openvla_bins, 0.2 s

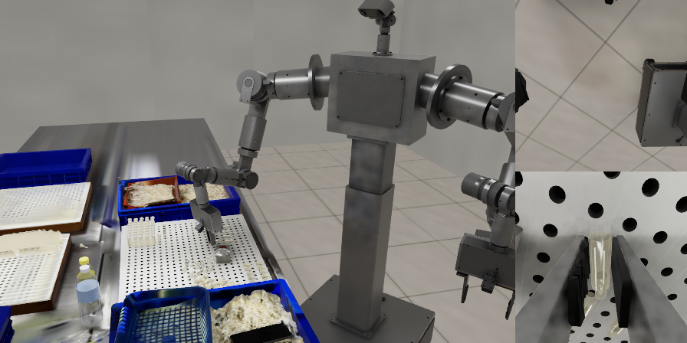R -182 278 1812, 14 89 44, -58 -29 76, 13. L 577 339 1148, 0 93 38, -80 -23 56, 96. Base. Head -35 48. Camera 907, 0 -94 -34

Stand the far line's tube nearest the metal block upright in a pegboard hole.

120 111 122 119 127 152 18 128 128 128 128 128 128 255 128 128 128 128 128
